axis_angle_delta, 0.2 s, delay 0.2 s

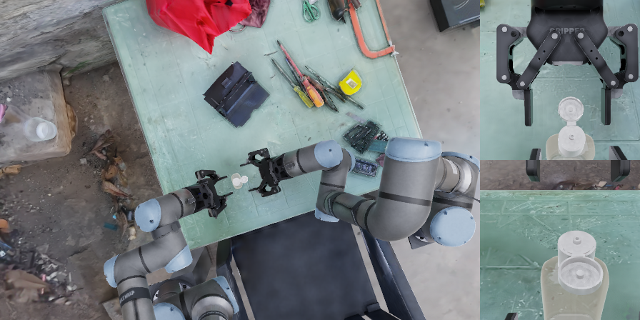R 315 81 65, 1 82 -58, 100 -2 0, 79. L 315 144 144, -1 -65 -76, -100 1 0, 48. Camera 382 38 1694, -1 3 -100, -32 -95 -2

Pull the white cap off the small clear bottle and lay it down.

right position: 0.0 1.7 -1.3; gripper: 7.8
left position: 0.0 -0.6 -0.6; rotation: 0.38 -0.66 0.65 0.1; gripper: 4.7
